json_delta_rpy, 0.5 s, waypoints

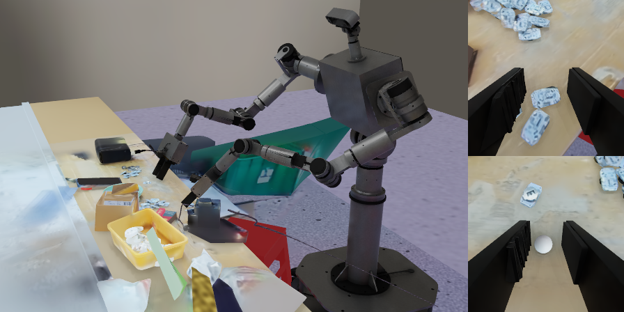R 643 -312 20, 53 8 -84, 14 -99 0, 33. L 594 -25 26, 51 -41 -76, -63 -78 0, 44. Camera 1035 1682 831, -32 -88 -34, -94 34 0

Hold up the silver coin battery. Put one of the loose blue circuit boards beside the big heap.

{"right": {"position": {"x": 0.6, "y": -0.3, "z": -4.6}, "rotation": {"roll": 0.3, "pitch": 0.2, "yaw": 0.2}, "grip": 0.44}, "left": {"position": {"x": -3.5, "y": -2.0, "z": -7.1}, "rotation": {"roll": 0.7, "pitch": 0.0, "yaw": -0.2}, "grip": 0.60}}
